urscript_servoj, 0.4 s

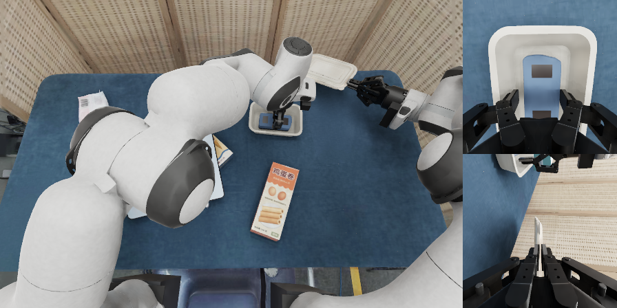R joints -30 52 1 -87 84 100 86, 707 -390 116, 53 83 -18, 9 16 98, 4. L joints -25 49 -10 -82 10 131 9, 608 -145 40, 0 0 -100, -100 4 0, 59. Camera 137 -19 826, 38 2 -92, 6 -100 0
servoj([-0.5318, 0.9115, 0.0117, -1.5158, 1.4718, 1.7375, 1.5071]) # right
rq_move(244) # right
servoj([-0.4322, 0.8581, -0.1821, -1.4348, 0.1799, 2.2794, 0.1525]) # left
rq_move(78) # left

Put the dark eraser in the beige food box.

rq_move(255) # right
servoj([-0.3949, 0.7035, -0.2021, -1.5085, 0.1534, 2.1979, 0.1837]) # left
